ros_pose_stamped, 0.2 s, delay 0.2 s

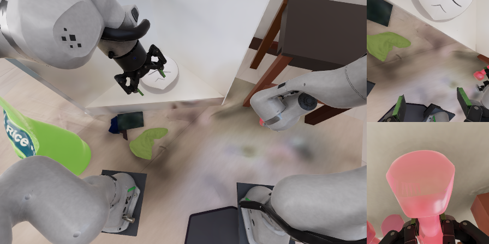R 487 -420 33, 37 -8 -93, 22 97 0, 36. L 345 146 418, 4 -20 -98, 70 -69 17, 87. Camera 63 7 824, 36 6 -93, 9 -100 -3
right_pose: {position: {x: 0.4873, y: -0.4197, z: 0.0328}, orientation: {x: 0.110, y: 0.975, z: -0.022, w: 0.191}}
right_gripper: {position: 0.0356}
left_pose: {position: {x: 0.3445, y: 0.1465, z: 0.4176}, orientation: {x: 0.920, y: 0.379, z: -0.017, w: 0.101}}
left_gripper: {position: 0.0869}

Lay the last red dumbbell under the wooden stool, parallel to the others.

right_pose: {position: {x: 0.4865, y: -0.4195, z: 0.0361}, orientation: {x: 0.114, y: 0.975, z: -0.023, w: 0.191}}
right_gripper: {position: 0.0495}
left_gripper: {position: 0.0863}
